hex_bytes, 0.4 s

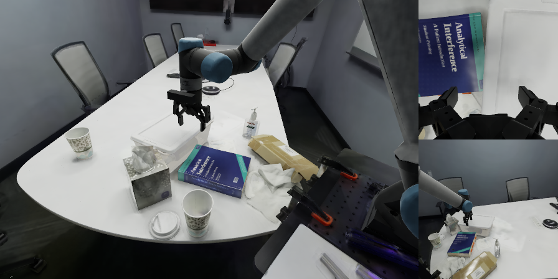R -51 386 657, 0 100 0, -91 0 42, 85. Camera 548, 2 56 83, 100 -4 0

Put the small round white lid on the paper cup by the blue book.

D077604568098042C2009
